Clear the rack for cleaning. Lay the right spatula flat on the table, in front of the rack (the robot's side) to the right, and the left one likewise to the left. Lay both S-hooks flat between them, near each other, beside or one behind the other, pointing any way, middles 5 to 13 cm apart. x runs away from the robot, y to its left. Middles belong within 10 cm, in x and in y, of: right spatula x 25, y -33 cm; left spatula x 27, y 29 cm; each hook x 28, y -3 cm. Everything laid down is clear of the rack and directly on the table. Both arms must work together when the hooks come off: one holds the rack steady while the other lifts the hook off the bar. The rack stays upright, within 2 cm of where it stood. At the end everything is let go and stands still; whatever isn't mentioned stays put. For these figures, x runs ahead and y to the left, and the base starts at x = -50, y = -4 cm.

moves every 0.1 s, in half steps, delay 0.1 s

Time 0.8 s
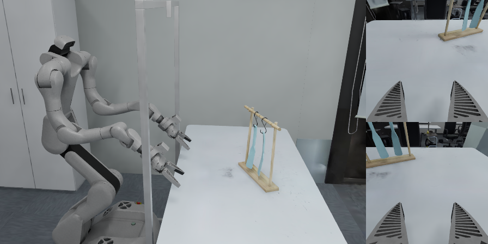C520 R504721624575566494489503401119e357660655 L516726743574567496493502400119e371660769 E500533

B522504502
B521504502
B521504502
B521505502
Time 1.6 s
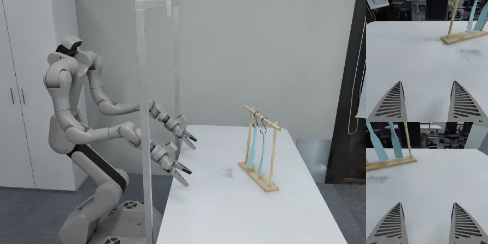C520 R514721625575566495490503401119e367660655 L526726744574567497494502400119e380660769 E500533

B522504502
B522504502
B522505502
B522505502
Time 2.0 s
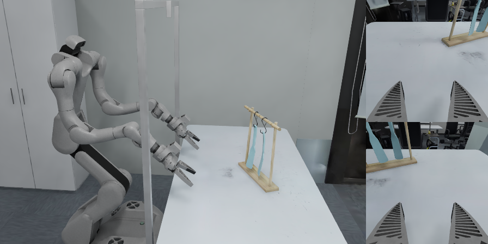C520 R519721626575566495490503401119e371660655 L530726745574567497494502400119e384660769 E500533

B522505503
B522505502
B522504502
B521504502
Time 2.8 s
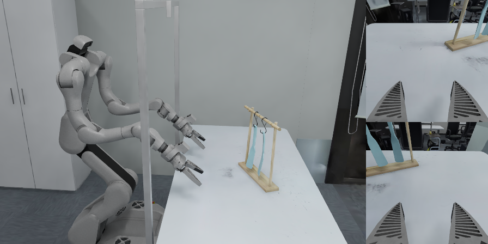C520 R530721628575566495491503400119e382660656 L540726747574567498495502400119e394660770 E500533

B522505502
B522504502
B522504502
B522504502
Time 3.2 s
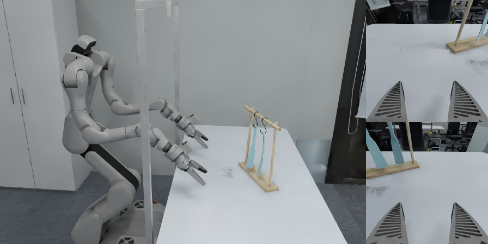C520 R535721628575566496491503400119e387660656 L545726748574567498495502400119e399660770 E500533

B522504502
B522505502
B522505502
B522505502
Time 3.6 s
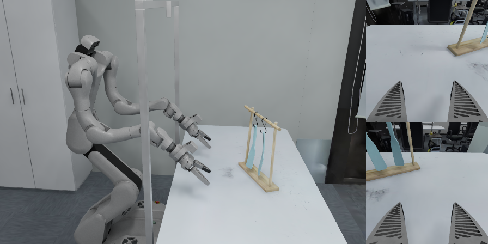C520 R540721629575566496491503400119e392660656 L549726748574567498496502400119e403660771 E500533

B521505503
B521505503
B521504502
B522504502
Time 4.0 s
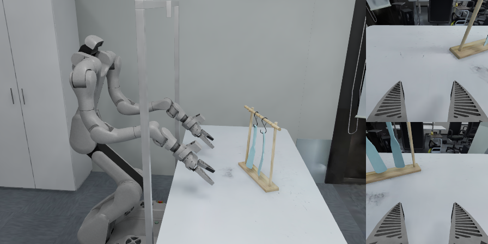C520 R545721630575566496492503400119e397660657 L554726749574567498496502400119e408660771 E500533

B522504502
B522504502
B522505502
B522505502
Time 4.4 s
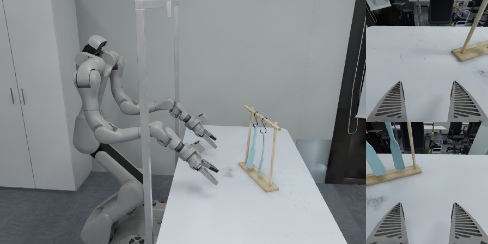C520 R550721631575566496492503400119e402660657 L559726750574567499496502400119e413660771 E500533

B522505502
B522505502
B522504503
B522504503
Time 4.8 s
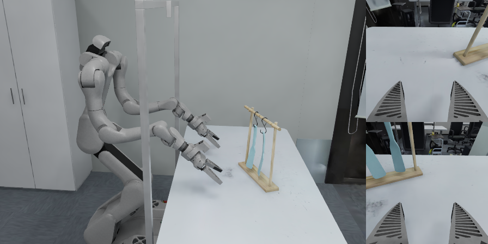C520 R556721631575566497492503400119e407660657 L564726751574567499497502400119e417660772 E500533

B522504502
B522505502
B521505502
B521505502
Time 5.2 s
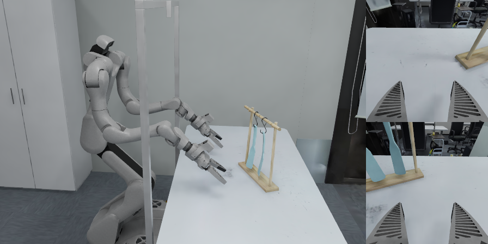C520 R561721632575566497493503400119e412660658 L569726752574567499497502400119e422660772 E500533

B521505502
B522504502
B522504502
B522504502
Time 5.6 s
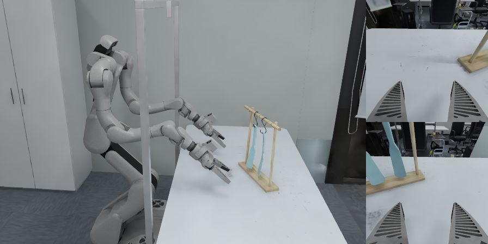C520 R567721633575566497493503400119e418660658 L574726753574567499498502400119e427660773 E500533

B522504502
B522505502
B522505503
B522505503
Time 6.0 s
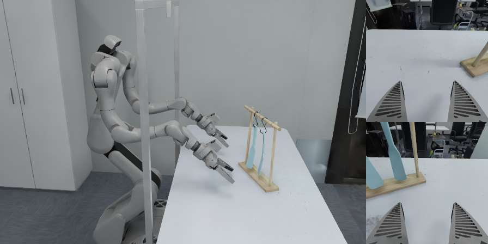C520 R572721634575566497494503400119e423660659 L579726754574567500498502400119e432660773 E500533

B522505502
B522504502
B522504502
B522504502
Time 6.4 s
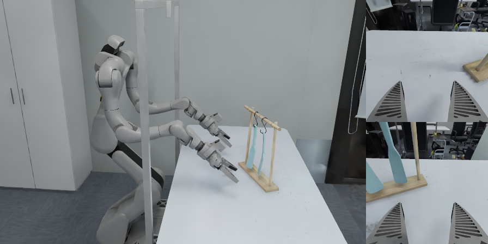C520 R576721635575566498494503400119e428660659 L583726755574567500498502400119e436660773 E500533

B522504502
B522505502
B522505502
B521505502
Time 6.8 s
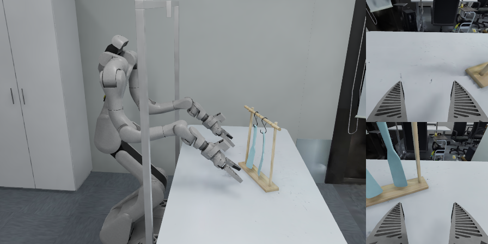C520 R582721636575566498494503400119e433660659 L588726755574567500499502400119e441660774 E500533

B521505502
B521504503
B517503502
B512503501
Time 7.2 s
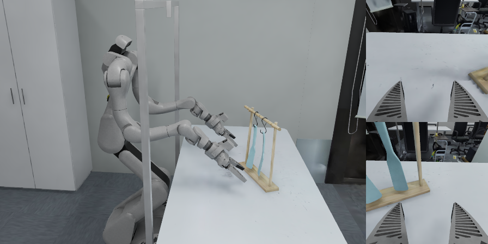C520 R587721637575566498495503400119e437660660 L592726757574567500499502400119e445660774 E500533

B508502501
hold
hold
hold
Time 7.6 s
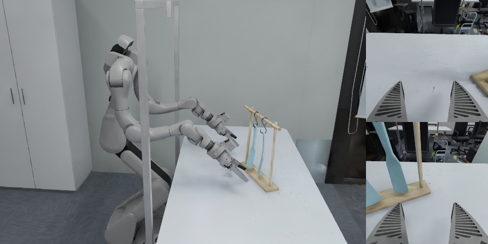C520 R589721637575566498495503400119e440660660 L594726757574567501499502400119e448660774 E500533

hold
hold
R502490504502496494460
R507478508503492490460
R507462514505484482460
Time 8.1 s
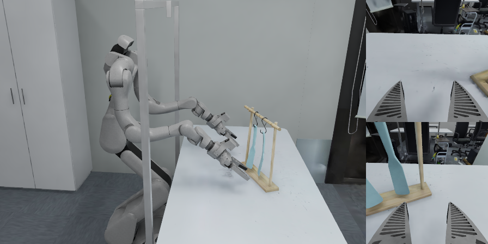C520 R590719638577564500497504400086e439660659 L594726757574567501499502400119e448660774 E500533

R511448517504478474481
R509444515504476472491
R509444515506476472500
R511446515506476472500
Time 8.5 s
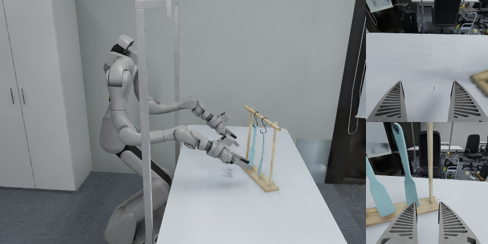C520 R594707644586548516514508401054e433662652 L595726757574567501499502400119e448660774 E500533

R511446517506476472500
R511444517506478472500
R511444517506478472500
R515438517506476470500
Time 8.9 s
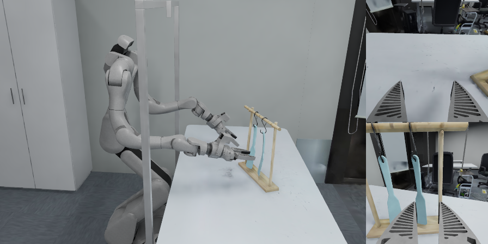C520 R597692650590526536535507407054e433661645 L595726757574567501499502400119e448660774 E500533

R519434515506476470500
R517442511504480474500
R517448509504484478500
R512466503503490486500
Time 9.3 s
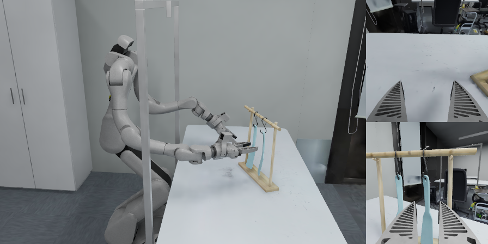C520 R599682654587509549549503413054e439660642 L595726757574567501499502400119e448660774 E500533

R508482497501496492500
R502492498
R502496498
R502496498
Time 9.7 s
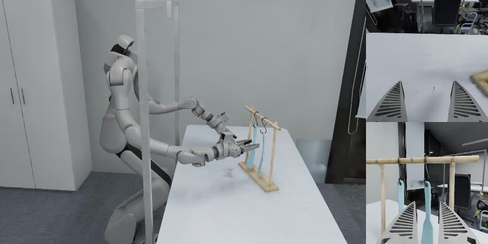C520 R600679655585504552552502415054e444659642 L595726757574567501499502400119e448660774 E500533

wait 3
R515498507
R529500514
R548500529500498500500
R560500534
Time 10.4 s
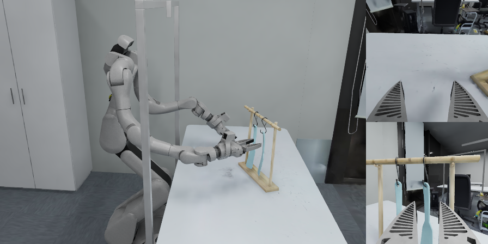C520 R604678656585504552552502415055e448657643 L595726757574567501499502400119e448660774 E500533

R544496523
R533496520498498500500
R534502522
R529498518
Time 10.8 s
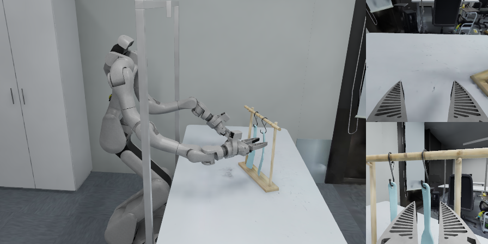C520 R613678661585504553553502415055e457654645 L595726757574567501499502400119e448660774 E500533

R519498513
R509502509500498500460
R503504508500498500460
R500502506500500500466
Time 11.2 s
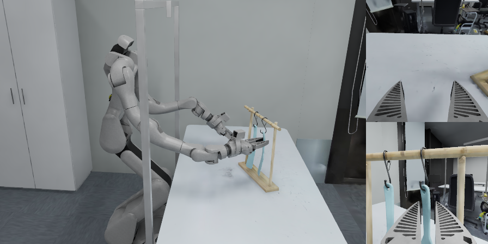C520 R616678662585504553553502415027e461652645 L595726757574567501499502400119e448660774 E500533

R500502506498500500482
R498504506498500500482
R498508506498498502482
R498506502
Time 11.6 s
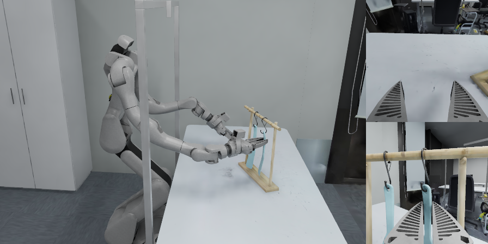C520 R616677663585504553553502415019e461652646 L595726757574567501499502400119e448660774 E500533

R496502500500500504490
R488502499499500516490
R480504497500500528490
R472504494500500534490
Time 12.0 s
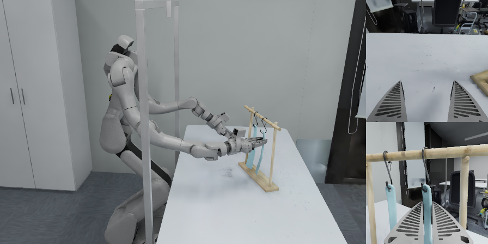C520 R615678664584510554553506416019e458653644 L595726757574567501499502400119e448660774 E500533

R469502492501500538490
R472498494501500540490
R476494494501502538490
R480490493501502538490
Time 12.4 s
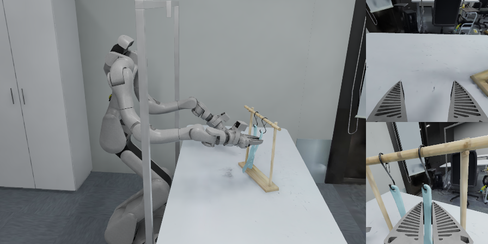C520 R609679663578532554550520416019e455654640 L595726757574567501499502400119e448660774 E500533

R480488495501500538490
R482484495501500538490
R484482497501500538490
R488480497501500538490
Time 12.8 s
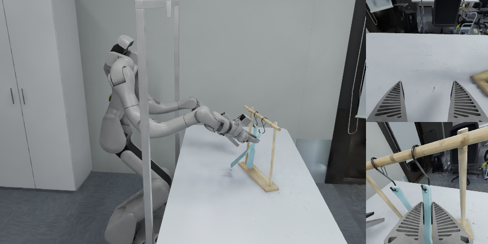C520 R603679663566552554542534416019e465648636 L595726757574567501499502400119e448660774 E500533

R490476497501500538490
R492474499500500536490
R497474486498502532490
R504476470498504528490e553390426
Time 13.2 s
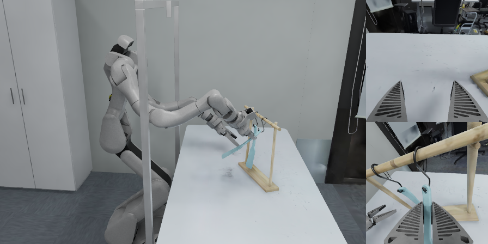C520 R599677667550566556534544417019e479634630 L595726757574567501499502400119e448660774 E500533

R509470459498506524490e553396448
R515468455497508512490e534428472
R516462477
R504476494
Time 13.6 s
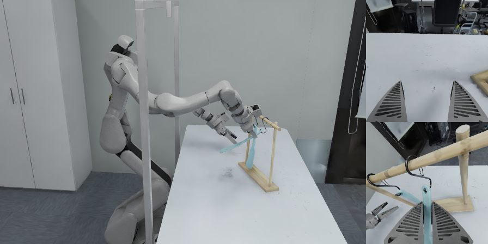C520 R600673663542573554526547416019e486619621 L595726757574567501499502400119e448660774 E500533

R494482500
R496486500e497486480
R498492498e497484478
R507488489
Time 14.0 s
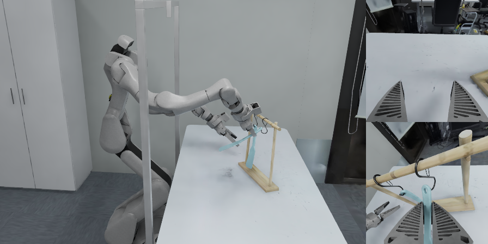C520 R598672663541573555526548416019e486618619 L595726757574567501499502400119e448660774 E500533

R506490494
R504494500
R502494500
R502496500
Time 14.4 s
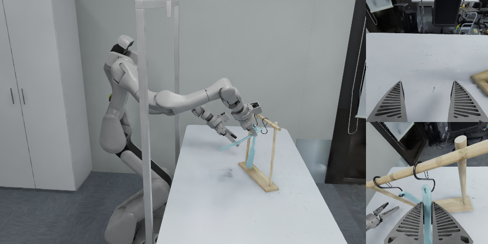C520 R599671662542573554526547416019e485617618 L595726757574567501499502400119e448660774 E500533

hold
hold
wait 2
R496500500
R492498501
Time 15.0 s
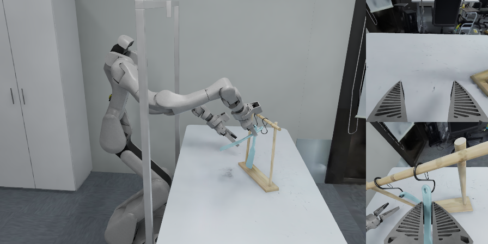C520 R599670663542573554526548416019e485617618 L595726757574567501499502400119e448660774 E500533

R478500499498500496490
R464506500498500494490e455526459
R451522493500502496490e438534448
R456522471500510494490
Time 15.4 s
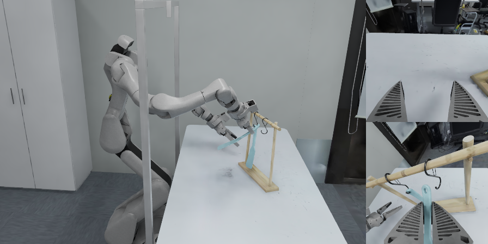C520 R594669664545571555528547417019e480621614 L595726757574567501499502400119e448660774 E500533

R455540463502520502490
R455562457505528508490
R459566453507532510490e415536462
R457566453509534511490e415528462
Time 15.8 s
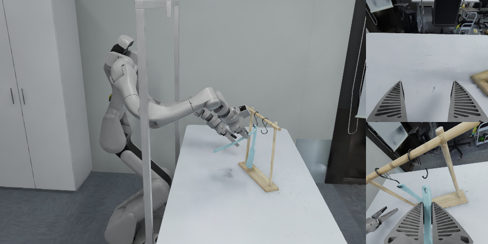C520 R588674657553569550515550415019e466630608 L595726757574567501499502400119e448660774 E500533

R475544454503524508490
R473546464505522508490
R471544456509530507490
R472542468505522508490
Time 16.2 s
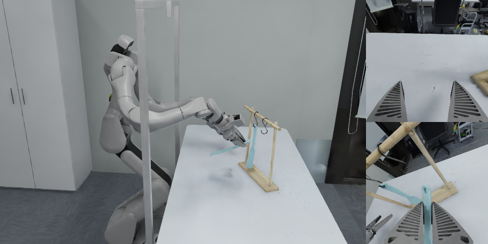C520 R584681648559569542495555417019e454635603 L595726757574567501499502400119e448660774 E500533

R468546470505522508490
R469542458509530507490
R472542472507520508490
R470544472507520508490
